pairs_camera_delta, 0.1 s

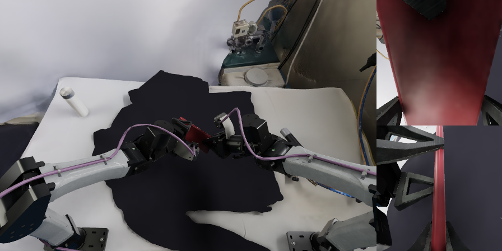R 65 56 702, -80 -2 60, 58 -30 76, 9. L -8 23 733, 57 -30 76, -27 81 52, 72. Camera 816, -1 -50 -86

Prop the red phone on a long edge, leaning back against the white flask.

R: position x=-1 y=-4 z=-2 rotation rx=+0.6 ry=-0.3 rz=+0.3 grip=-9 | L: position x=+0 y=+0 z=+0 rotation rx=+0.0 ry=+0.0 rz=+0.1 grip=-35
